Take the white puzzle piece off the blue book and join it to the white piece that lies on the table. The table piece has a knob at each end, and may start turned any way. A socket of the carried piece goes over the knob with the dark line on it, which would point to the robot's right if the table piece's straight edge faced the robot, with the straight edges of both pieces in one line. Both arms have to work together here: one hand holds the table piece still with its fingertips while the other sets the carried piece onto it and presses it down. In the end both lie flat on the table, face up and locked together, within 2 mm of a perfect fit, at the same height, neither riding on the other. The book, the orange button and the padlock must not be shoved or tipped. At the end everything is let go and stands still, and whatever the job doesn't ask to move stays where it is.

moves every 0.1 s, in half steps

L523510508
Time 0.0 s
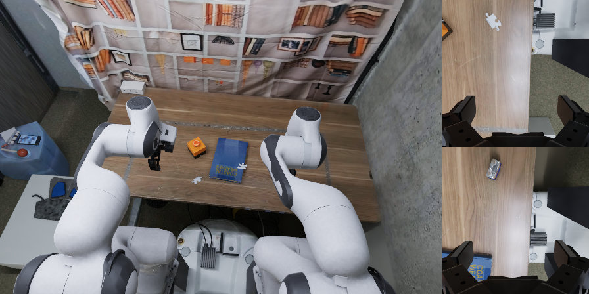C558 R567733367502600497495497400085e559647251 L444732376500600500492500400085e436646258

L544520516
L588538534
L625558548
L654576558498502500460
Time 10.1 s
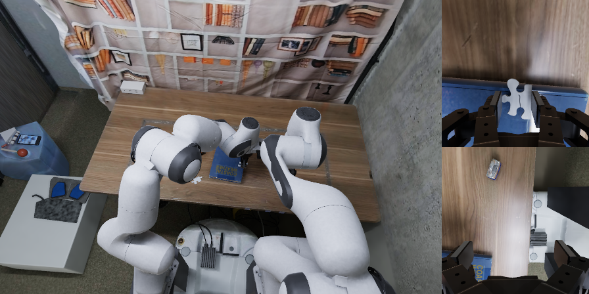C558 R567733367502600497495497400085e559647251 L532795408499600501489501401031e465662342

L498504496
hold
hold
hold
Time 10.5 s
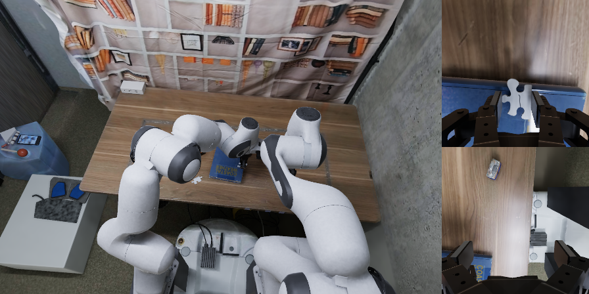C558 R567733367502600497495497400085e559647251 L531795407499600500489500401031e464662342

hold
hold
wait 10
L482498496500514498500
L461496488500530498500
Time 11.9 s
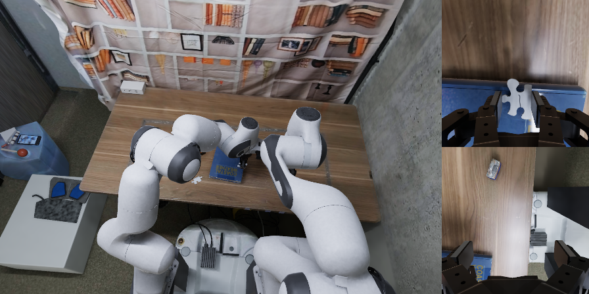C558 R567733367502600497495497400085e559647251 L531795407500600500484500401031e463661342

L431494476500556498500
L408490467502576500500
L400488461504594498500
L397486458506606499500
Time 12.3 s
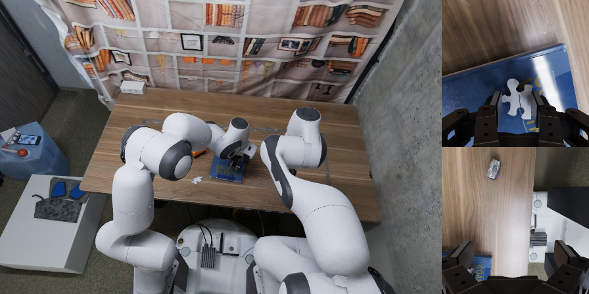C558 R567733367502600497495497400085e559647251 L522796405500600497454498411031e458659342

L401486455506612499500
L405488457506614499500
L410490458506614499500
L414492460506616497500
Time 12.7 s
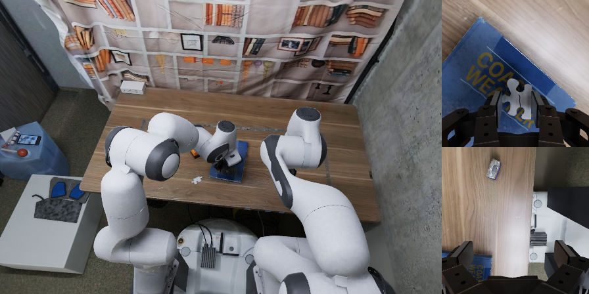C558 R567733367502600497495497400085e559647251 L507795400500600497410499457031e449654338

R479508508498498502500 L414494460506616497500
R459516514496496504500 L414494460508616499500
R418532528493490513500 L412496462508616499500
R383548541490486519500 L412496460508616499500
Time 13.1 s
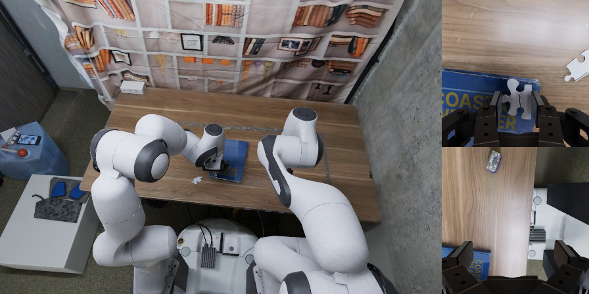C558 R562735368499600496497496400085e560646253 L495795395501600497401501515031e443650334

R358562554487480527460 L408496459506616499500
R347570561483476532460 L404498459506616499500
R345576563481472536460 L397500458508610499500
R348578567482468540460 L393502456508606499500
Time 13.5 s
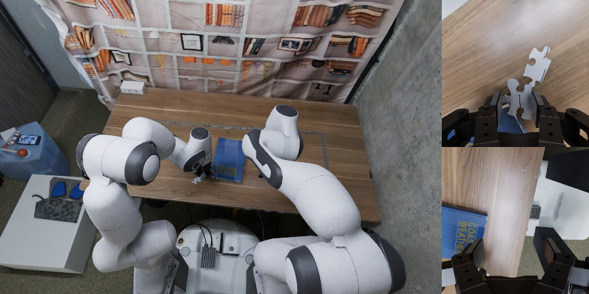C558 R540743374485598490510491401060e562641268 L482795391501600497426503567031e438647329

R350582567482468544460 L391504454508578501500
R350584567482466546460 L391504452506554501500
R354590566484468548460 L408508461506530501500
R354594566489468549462 L425510467506516503500e479490474
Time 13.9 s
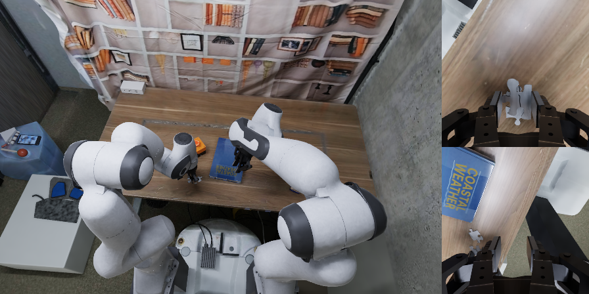C558 R517754381465591478529488405025e560639291 L467796386501600497446503584031e435645324

R357600564490470547471 L458510480506510501500e475498492
R359606562492472547480 L485508491506506501500
R363614559494474543488 L502506496
R363622557496478541500 L514506495
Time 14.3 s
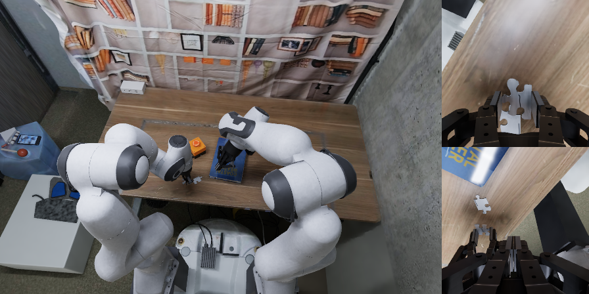C558 R498767387448580469543493410001e554645314 L462797385499600499450500587031e432645323

R374626548497482534500 L514506495e473506511
R384630543499484530500 L512506495e467508511
R405622533500490520500 L510506495
R420614528501494512499 L508508495500496496500
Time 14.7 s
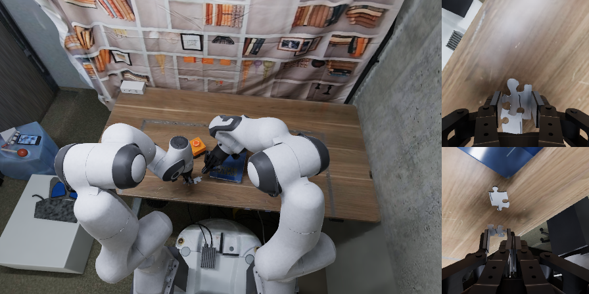C558 R483784390441572463551497414001e547655332 L463797385499600500450499587031e430645323

R440596522503498506499 L508506497
R453580517 L508502499
R467558513 L506500501e471506507
R477540512 L502498504e470506505
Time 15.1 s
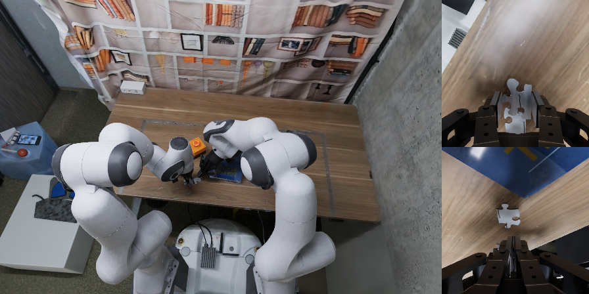C558 R477795391441571462551497414001e544662340 L464798384500600500449500586031e427646324

R483526512
R487516511 L496500500
R487512509 L496500498
R489510509 L496500496
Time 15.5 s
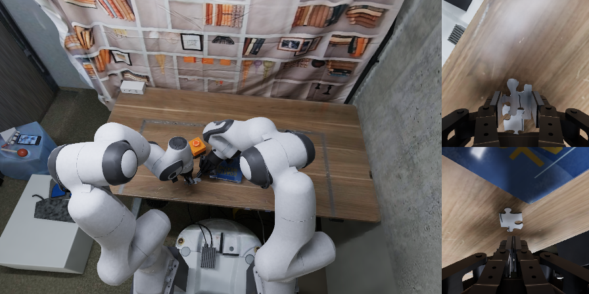C558 R477796391441571462551498414001e543663341 L464798385502600501449500586031e424647325

R489512507 L496500496
R490512505 L496500498
R492510503 L496500498
R496506502
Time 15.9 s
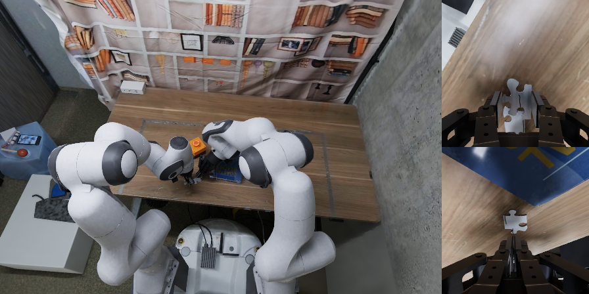C558 R476797392440571463551499414001e543664342 L464798385500600500449500586031e424647325

hold
hold
hold
hold
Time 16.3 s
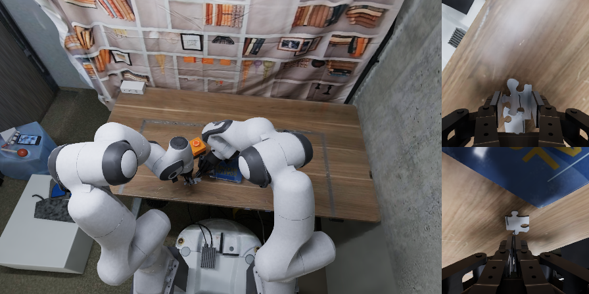C558 R475798392440571464551499414001e543664342 L464798384500600500449500586031e424647325

hold
hold
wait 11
R502504496 L500502500
R502510496 L502504500
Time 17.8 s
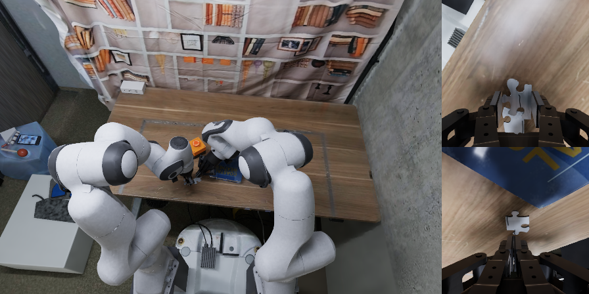C558 R475798392440571464551499414001e543664342 L464798385500600500449500586031e424647325

R501514494500498500499 L504506500
R501520494 L506510499
R501524494 L508514499500498500500e482514520
R501530494500496500499 L512516499e478516524
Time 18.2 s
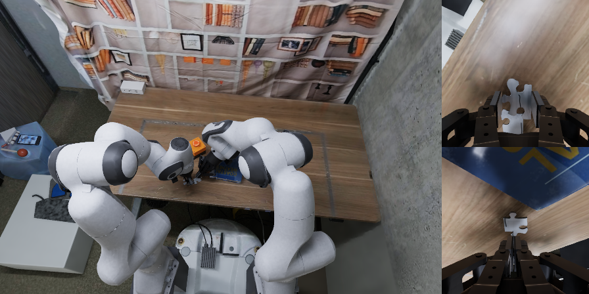C558 R476799392440571463552499414001e542665342 L463798384498600501449498586031e424647325

R502530496 L516520498
R500528498 L516522500495496494500
R500524500 L516522502495496494500
R498520502 L516522502495498494500
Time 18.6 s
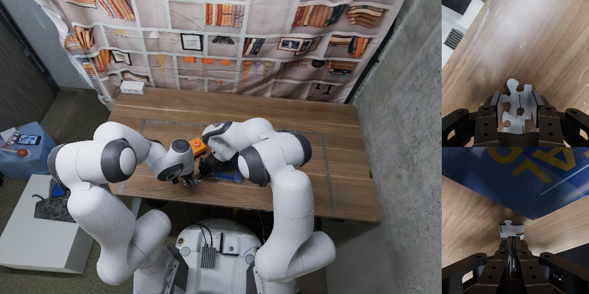C558 R476801391440571462552499415001e542666343 L463800384498600502448498585031e423648327

R496518504 L516522502496498496500
R496516504 L516520502
R496516504 L514518503
R496516504 L513518505
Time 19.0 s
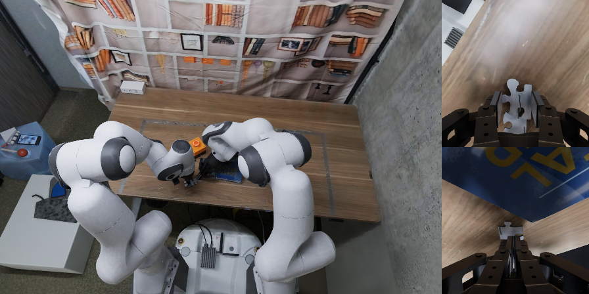C558 R476801391440571462552499415001e542666343 L464801384498600501447498585031e422649329

R496518504 L511516505
R496516504 L510514503
R496514504 L512512503
R495510507 L512512503
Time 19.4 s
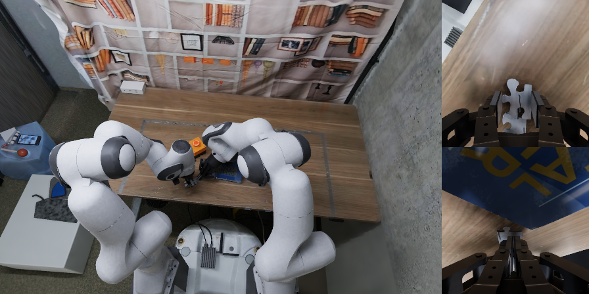C558 R476803391441571462553499415001e542667344 L464802384499600501447499585031e422650330

R497510506 L510510503
R497512506 L508508501
R497512506 L504504502
R497512506
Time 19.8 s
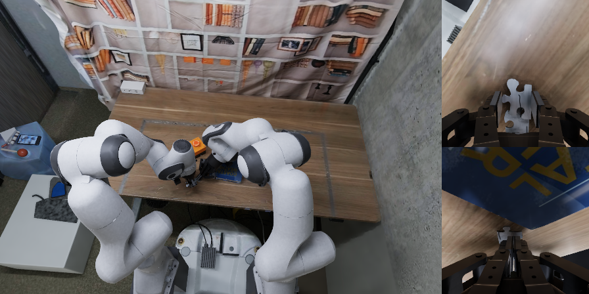C558 R476803391441571462553499415001e542667344 L466803384500600499447500585031e421651332

R497512506
R497512506
R497512506 L496498498
R497512506 L496498498
R497512506 L498498498
R497512506 L498498498
R497512506 L496498498
R497512506 L496498498
R497512506 L498498498
R497512506 L498498498
R497512506 L498498498
R497512506 L498498498
R497512506
R497512506
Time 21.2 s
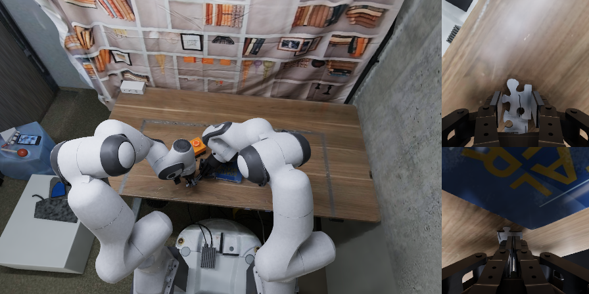C558 R476803391441571462553499415001e542667344 L465803385500600500447500585031e421651332

R497512506
R497512506
R497512506
R497512506
R497512506
R497512506
R497512506 L504504502500502498500
R497512506 L506510501500506498500
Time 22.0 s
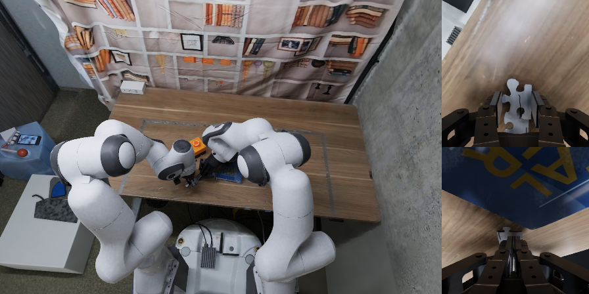C558 R476803391441571462553499415001e542667344 L465803384499600500448500585031e421651332

R497512506 L506512501
R497512506 L506512501
R497512506 L508512501
R497512506 L508512503
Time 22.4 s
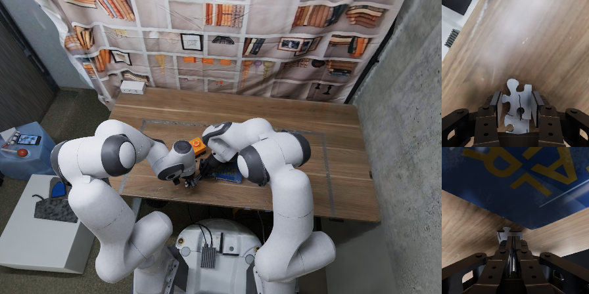C558 R476803391441571462553499415001e542667344 L465804384498600500450499587031e421651332

R497512506 L508512503
R497512506 L511512505
R497512506 L509510507
R497512506 L509506507
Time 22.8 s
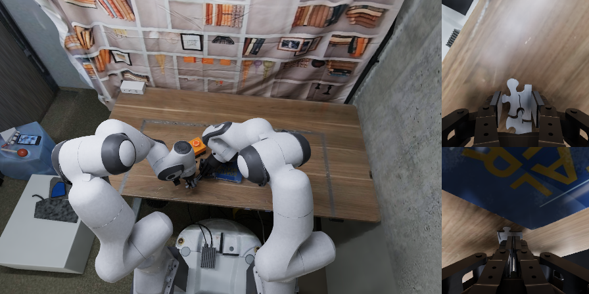C558 R476803391441571462553499415001e542667344 L465805384499600499450500587031e420652333

R497512506 L507504507
R497512506 L507502507
R497512506 L507502505
R497512506 L507504505
R497512506 L507504505502500498515
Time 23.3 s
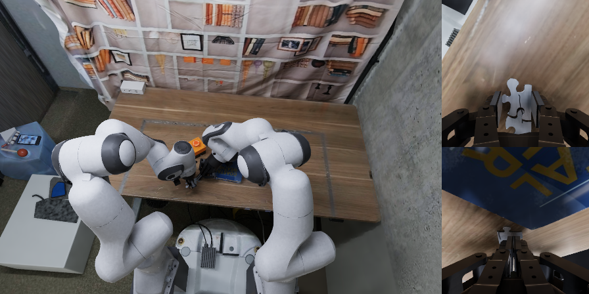C558 R476803391441571462553499415001e542667344 L465805384499600500450500586033e420652334

R497512506 L507504505502500498515
R497512506 L507502505500498498511
R497512506 L502500504
R497512506
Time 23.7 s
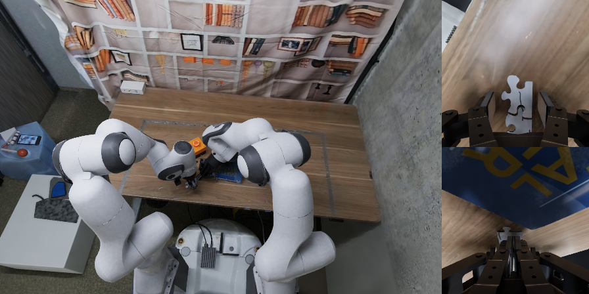C558 R476803391441571462553499415001e542667344 L466806384500600500450500586046e420653335

R497512506
R497512506
R497512506
R496512504
R496512504
R496512504
R496512504
R496512504
R496512504
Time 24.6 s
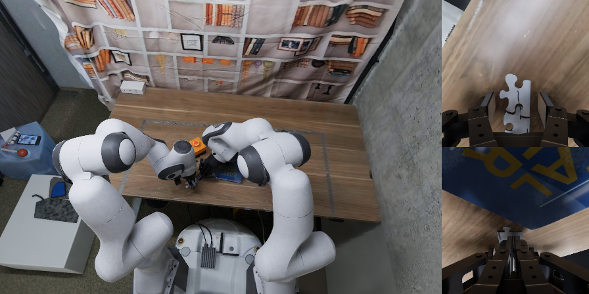C558 R476803391441571462553499415001e542667344 L466806385500600500449500586046e420653335

R496512504 L498500496
R496512504 L498496496
R496512504 L498492496
R496512504 L498486496
R496512504 L498480496
R496512504 L495482494
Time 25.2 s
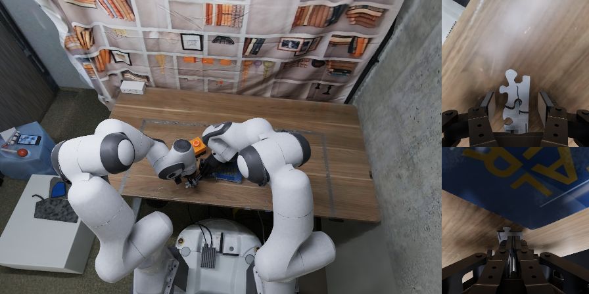C558 R476803391441571462553499415001e542667344 L467804386502600500447501585046e419653334

R496512504 L491484491500506504500
R496512504 L491490487500506504500
R496512504 L491494487500506504500
R496512504 L493496491498506504500
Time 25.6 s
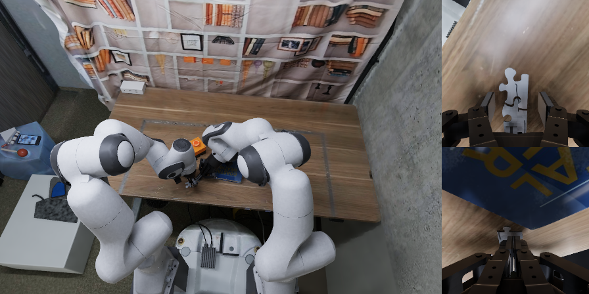C558 R476803391441571462553499415001e542667344 L467803386501600500447501585046e420652333

R496512504 L495496494498506504500
R496512504 L498498498498506504500
R496512504 L498498500500506504500
R496512504 L498498500500506504500
R496512504 L498498500500506504500
R496512504 L498498500500506504500
R496512504 L498498500500506504500
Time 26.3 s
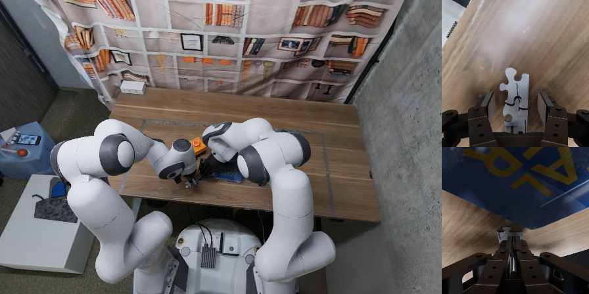C558 R476803391441571462553499415001e542667344 L467803386502600500448501585046e420652333

R496512504 L498498500500506504500
R496512504
R496512504
R496512504
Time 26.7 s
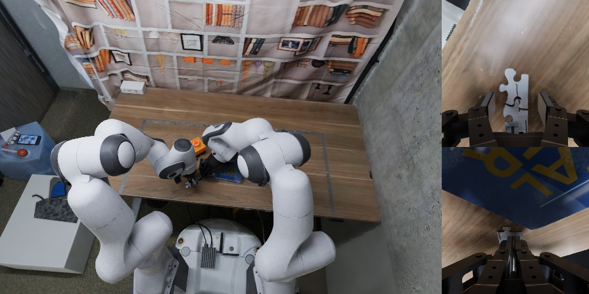C558 R476803391441571462553499415001e542667344 L467803386500600500450500586046e420651332

R496512504
R496512504
R496512504
R496512504
R496512504
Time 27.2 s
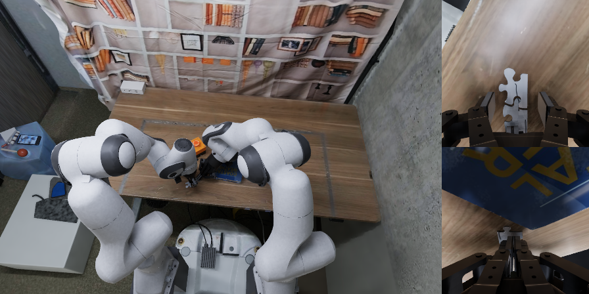C558 R476803391441571462553499415001e542667344 L467803386500600500450500587046e421651332

R496512504 L500502500500498500464
R496512504 L500504500500498500464
R496512504 L500504500500498500468
R496512504 L500504500498498498477
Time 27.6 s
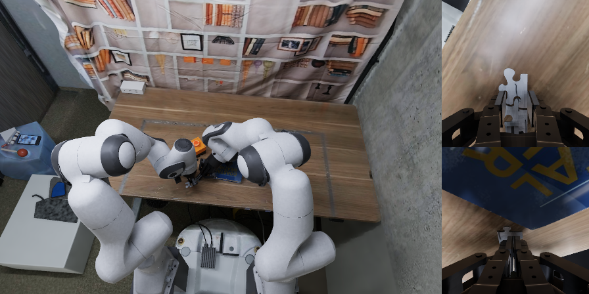C558 R476803391441571462553499415001e542667344 L467803386499600500450499587020e421651332

R496512504 L500504500498498498486
R496512504 L500504500498498498495
R496512504 L502504500
R496512504 L502504500
R496512504 L502504500
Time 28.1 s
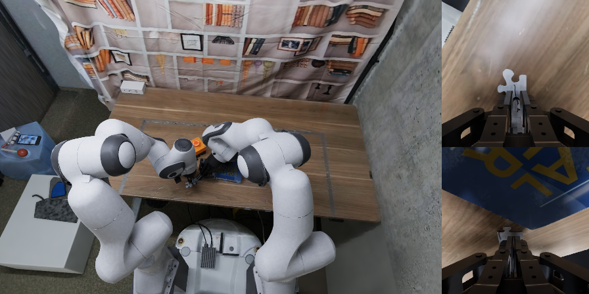C558 R476803391441571462553499415001e542667344 L466803386499600500450499587010e421651332

R496512504 L502504500
R496512504
R496512504
R496512504
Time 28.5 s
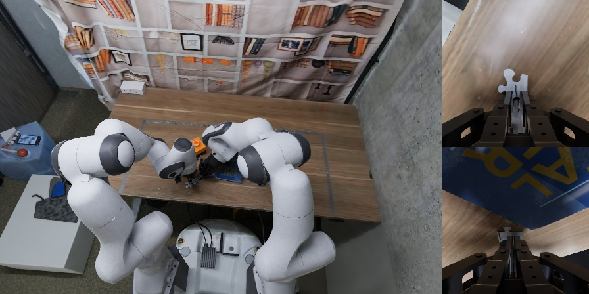C558 R476803391441571462553499415001e542667344 L467803386500600500450501586010e420652333

R496512504 L500524500
R496512504 L500528500
R496512504 L502532500
R496512504 L506524499e498516524
